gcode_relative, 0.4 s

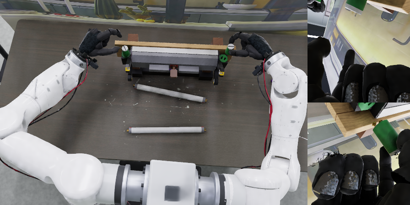R 530 -209 344, -2 95 -30, -100 -1 2, 17, tips 9 -141 201, 7 -164 192, 2 -128 109, 15 -127 98, 24 -125 89. L 507 205 361, -5 -99 -10, 92 -9 38, 30, tips -16 139 192, -8 172 187, -18 123 105, -6 123 92, 0 126 80. Camera -41 48 1253, 34 1 -94, 7 -100 1

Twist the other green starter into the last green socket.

T1 G91 G1 X-3.4 Y3.9 Z-1.9 A0.9 B0.1 C-0.3 S0.0
T2 G91 G1 X0.0 Y0.0 Z0.0 A0.0 B0.0 C0.0 S32.5
